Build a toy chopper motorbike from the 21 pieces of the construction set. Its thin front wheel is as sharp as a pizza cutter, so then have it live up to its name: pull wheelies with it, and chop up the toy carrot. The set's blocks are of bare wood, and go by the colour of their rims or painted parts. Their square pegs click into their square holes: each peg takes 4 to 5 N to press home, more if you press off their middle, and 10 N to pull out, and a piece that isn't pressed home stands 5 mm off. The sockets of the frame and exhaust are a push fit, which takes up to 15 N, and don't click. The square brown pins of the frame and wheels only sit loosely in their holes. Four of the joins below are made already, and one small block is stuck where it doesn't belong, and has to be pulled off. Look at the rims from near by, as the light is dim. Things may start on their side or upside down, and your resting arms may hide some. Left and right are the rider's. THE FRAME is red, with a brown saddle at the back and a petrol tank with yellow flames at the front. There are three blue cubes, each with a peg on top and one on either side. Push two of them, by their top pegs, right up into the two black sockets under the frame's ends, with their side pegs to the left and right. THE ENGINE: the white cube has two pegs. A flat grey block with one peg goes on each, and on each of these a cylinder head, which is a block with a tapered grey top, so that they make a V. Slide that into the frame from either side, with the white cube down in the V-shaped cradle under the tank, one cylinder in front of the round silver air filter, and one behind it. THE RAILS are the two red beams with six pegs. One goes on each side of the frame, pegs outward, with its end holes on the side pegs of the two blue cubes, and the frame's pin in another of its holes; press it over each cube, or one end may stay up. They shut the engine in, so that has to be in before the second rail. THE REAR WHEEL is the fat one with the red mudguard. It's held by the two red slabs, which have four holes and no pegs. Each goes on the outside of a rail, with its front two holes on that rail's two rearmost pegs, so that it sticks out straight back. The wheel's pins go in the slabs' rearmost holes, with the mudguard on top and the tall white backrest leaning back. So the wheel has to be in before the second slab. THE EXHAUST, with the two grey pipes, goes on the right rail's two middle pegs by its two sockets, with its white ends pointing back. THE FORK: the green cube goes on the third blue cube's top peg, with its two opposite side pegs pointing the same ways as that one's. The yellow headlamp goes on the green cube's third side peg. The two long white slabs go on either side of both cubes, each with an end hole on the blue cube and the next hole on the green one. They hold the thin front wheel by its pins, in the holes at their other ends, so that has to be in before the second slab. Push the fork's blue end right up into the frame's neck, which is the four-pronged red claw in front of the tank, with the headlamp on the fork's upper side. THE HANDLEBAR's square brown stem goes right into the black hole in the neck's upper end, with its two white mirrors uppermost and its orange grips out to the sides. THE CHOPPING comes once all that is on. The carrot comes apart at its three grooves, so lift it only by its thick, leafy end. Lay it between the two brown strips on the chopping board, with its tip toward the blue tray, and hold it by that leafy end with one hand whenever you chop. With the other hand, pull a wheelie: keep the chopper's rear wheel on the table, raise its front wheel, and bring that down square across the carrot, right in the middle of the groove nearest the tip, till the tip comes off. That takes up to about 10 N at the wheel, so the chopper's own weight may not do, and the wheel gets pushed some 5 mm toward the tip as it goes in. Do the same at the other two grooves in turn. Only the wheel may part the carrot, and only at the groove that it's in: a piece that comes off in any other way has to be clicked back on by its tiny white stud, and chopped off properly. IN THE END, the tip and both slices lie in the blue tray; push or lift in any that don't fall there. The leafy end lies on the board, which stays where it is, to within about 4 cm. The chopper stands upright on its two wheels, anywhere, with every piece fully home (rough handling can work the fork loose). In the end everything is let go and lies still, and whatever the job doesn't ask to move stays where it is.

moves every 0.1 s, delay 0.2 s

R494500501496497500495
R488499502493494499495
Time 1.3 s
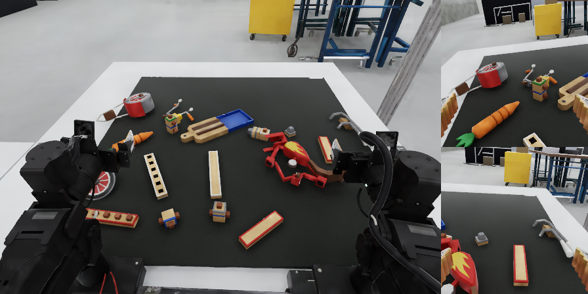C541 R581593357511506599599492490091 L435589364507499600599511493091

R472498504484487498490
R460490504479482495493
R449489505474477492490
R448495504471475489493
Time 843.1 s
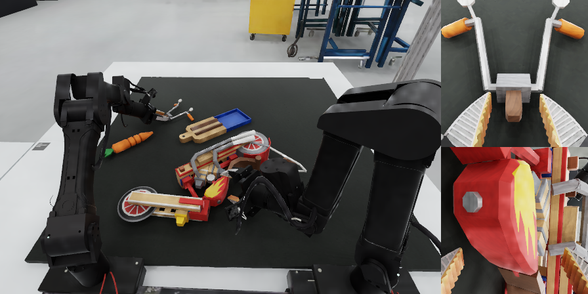C541 R504629356433541562474409531074 L443637454566558548560498420037

R497497501 L500501504
R497497501 L500500504
R498498500 L500500504
R499499500 L500500504
L500500504
L500500504
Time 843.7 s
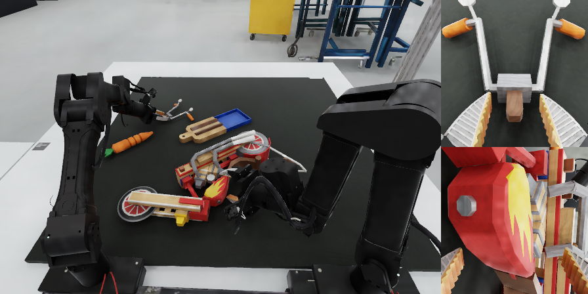C541 R503629356432540562475408531074 L443637454566558548560498420037

R499500501 L501500504499499504500
R498501502 L503499503498500505500
R496502503 L504500500498500504500
R495503505 L502503497497501502500
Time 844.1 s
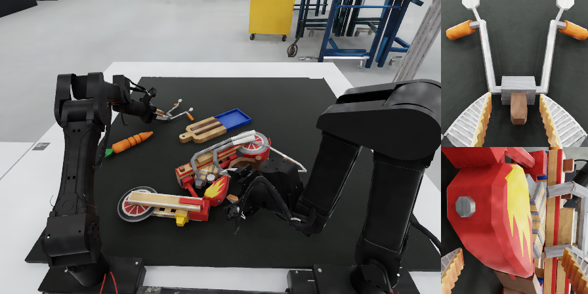C541 R503629356432539562475408531074 L443636455565559549560500420037

R494503506 L500506496497500502500
R494503507 L499505496
R494503506 L499504497
R495503506 L499503497
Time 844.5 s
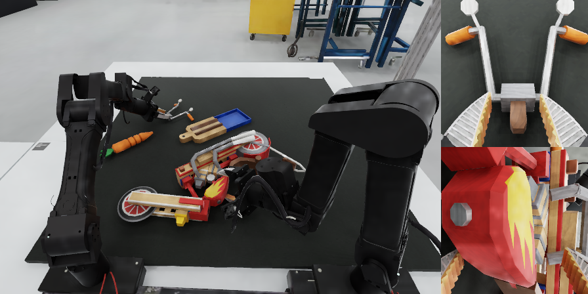C541 R501630358432540562475408531074 L444636455564560548560500420037

R496502505 L499503497
R496502505 L499503497
R496503505 L499503497
R496502505 L500503497
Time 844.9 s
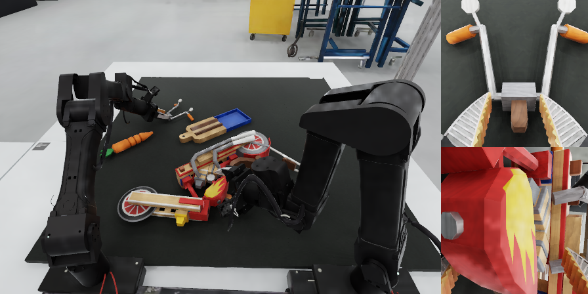C541 R499631359432540562475408531074 L444636455564560548560501420037

R497502504 L499503497
R499501502 L500502497
L500502498
L500502498
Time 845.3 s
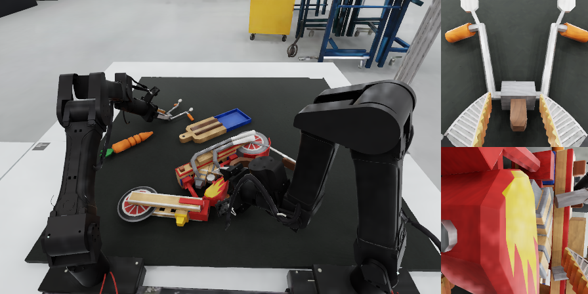C541 R498632360432540562475408531074 L444636455564560548560500420037

L500502498
L500502498
L500502498
L500501498
L500501498
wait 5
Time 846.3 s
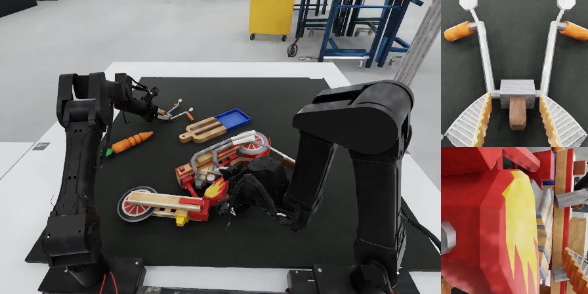C541 R498632360432539562475408531074 L444636455563561548560500420037

hold
hold
R498489503501500502500 L500500500500500499463
R495479506503500503500 L500500500500500499463
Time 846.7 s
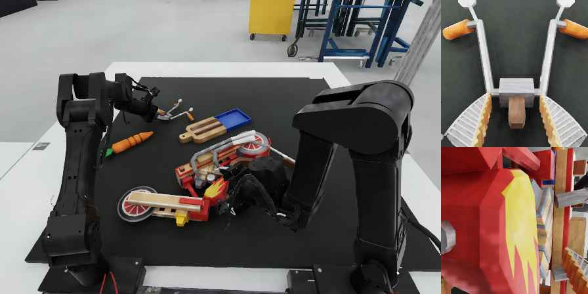C541 R498632361432539562475408531074 L444637455563561547560500420037

R494474507503500504495 L500500500500500499486
R493470507504499505495 L500500500500500499490
R492466508505499506494 L500500500500500499490
R491465508505499506500 L500500500500500499490
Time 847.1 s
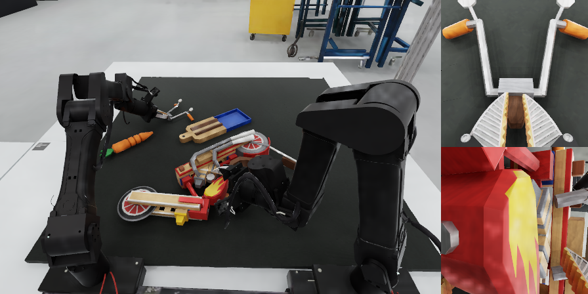C541 R498630361433540562475408531070 L444637455563561547560500420011

R490462510506499507495
R489459511506499507500
R490460511506499507495
R491462511506499507500
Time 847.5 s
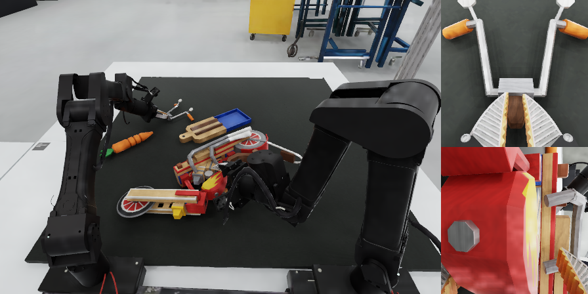C541 R497626362432538563476408530065 L444637455563561547560500420011

R493466510505499506500 L500491497
R494471509504499504500 L500483494
R495472508503499503495 L500474492
R494471509503499503495 L501466489
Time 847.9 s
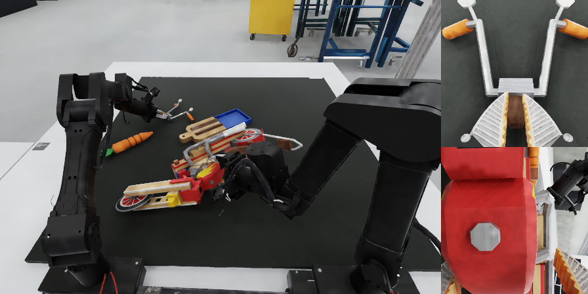C541 R495620364431535564479406528062 L444637455563561547560500420011

R495473507503499504500 L501459490
R497477505503499504500 L501455492
R499483503503499503500 L501454494503501500490
R500486502502499502500 L501460495503501500490
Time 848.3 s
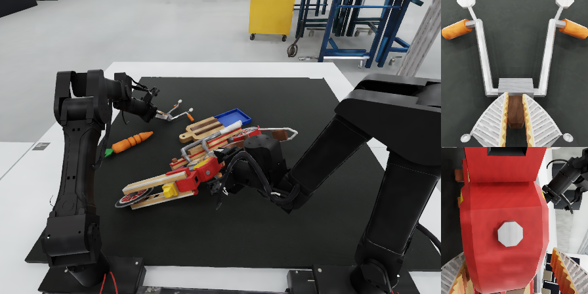C541 R493616366431533565480406527057 L444634452564563545560497420011

R500487502502499502500 L501463495503501500490
R500487502502499502500 L501466496503501500490
R500487502502499502500 L501465496504501500490
R500487502502499502500 L500462496504501500490
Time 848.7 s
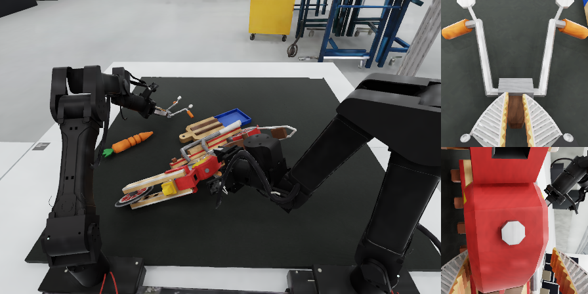C541 R493616366431533565480406527057 L444630451564563545560496420012

R500487502502499502500 L500461496505501500490
R499488502502499502500 L500461497505501500490
R499491501 L500464497505501500490
R498497499 L500468498504501500490
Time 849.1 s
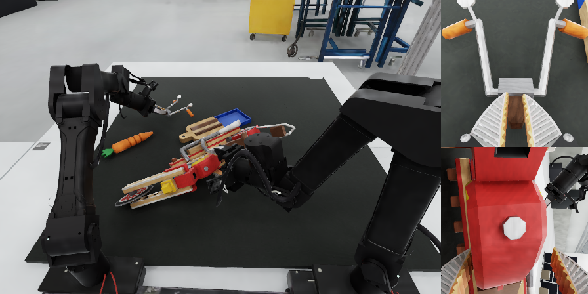C541 R494614367431531565482405526057 L444628450564563545560496420012

R499502498 L500471498504501500490
R499502498 L500472498504501500490
R499503498 L500471499505501500490
R499502498 L500471500505501500490
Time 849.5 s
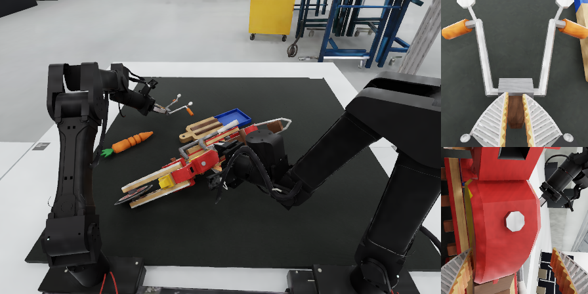C541 R493612367431530566483405525057 L444627449564563544560496420012

R499503498 L500471500505501500490
R499502498 L500471500505501500490
R499502498 L499471500505501500490
R499502498 L499471500505501500490
R499502498 L500473500505501500490
R499503498 L499476500505501500490
R499502498 L499479500504501500490
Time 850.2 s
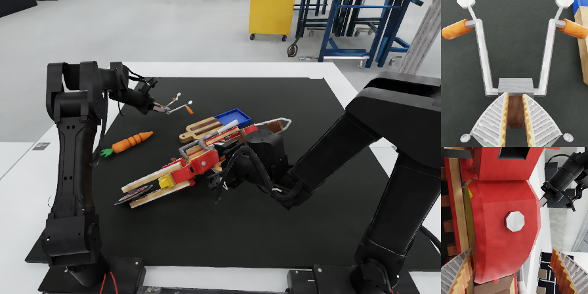C541 R493612367431530566483405525057 L444625449564563545560496420012

R500502499 L499479500504501500490
R500502499 L500480500504501500490
R500502499 L500480500504501500490
R500502499 L499479500504501500490
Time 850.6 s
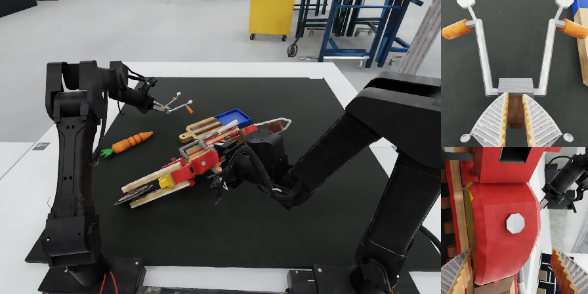C541 R493613367430530565482405525057 L444625449564563545560496420012

R500502499 L499479500504501500490
R500502499 L499479500504501500490
L499479500504501500490
L499479500504501500490
L499481501504501500490
L499485500504501500490
L500487500503501500490
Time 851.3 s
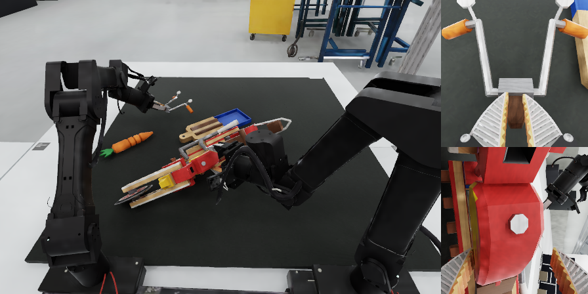C541 R493613367430531565482405525057 L444623449564563545560497420011

L499487500
R499501501496500497500 L499487500
R498501503493500494500 L499487500
R497502504490499492500 L499487500
R498506504488499490500 L500487500
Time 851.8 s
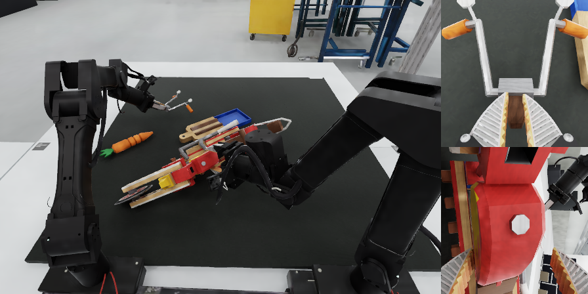C541 R493612367431533564480406527057 L444623449564563545559498420012

R499511502486499489500 L499488500
R500515500484499488500 L499491500
R501515500484500488500 L499495500
R502514500484500488500 L499498500
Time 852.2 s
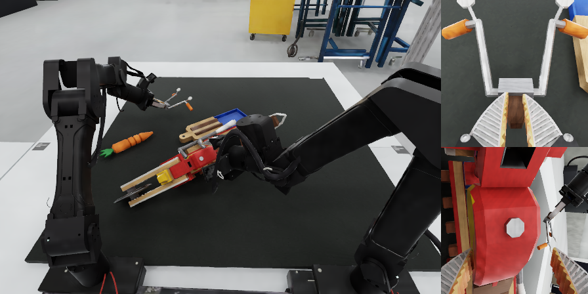C541 R491611369433545559472411535057 L445620449564562546559499419012

R502514499484500488500 L499498500
R502515499484500488500 L499498500
R503515499487500491500 L499498500
R503516499490501493500 L499497500
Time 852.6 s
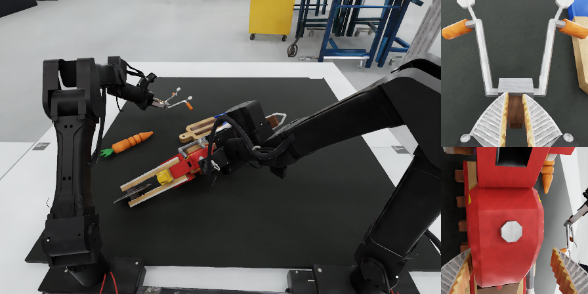C541 R490612370438559552462419546057 L445620449564562546559499419012

R502518499493501496495 L499497500
R502519499494501497495 L499498500
R501518499495501497500 L499498500
R501516500495501498500 L499498500
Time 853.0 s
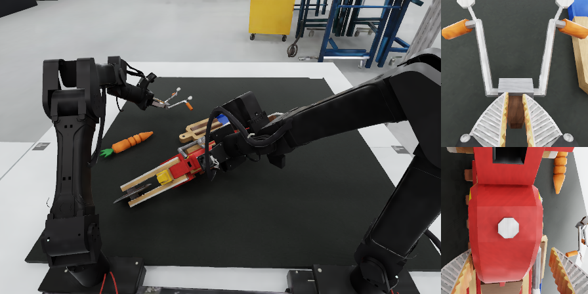C541 R491612370440563549459423549053 L445620449564562546559499419012

R500516499495501498500 L499497500
R500516499495501498500 L499498500
R500516499495501498500 L499498500
R500516499495501498500 L499498500
R500516499495501498500 L499498500
R500516499495501498500 L499498500
R501516499495501498500 L499498500
R501514499496501498500 L499498500
R501508499497501499500 L499498500
